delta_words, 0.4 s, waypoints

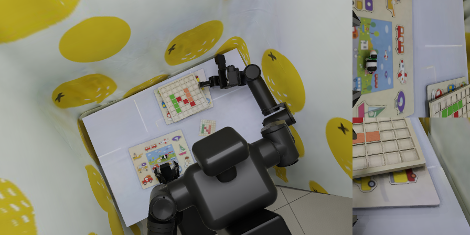R 160 1353 468, -51 86 4, 85 50 19, 90. L -56 1326 38, -23 73 64, 94 0 34, 81. Camera 1410, 0 98 21, 100 0 0

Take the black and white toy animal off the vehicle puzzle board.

R left 1 down 3 near 1 tipnear 2 L right 6 down 4 near 9 tipnear 1 close 1
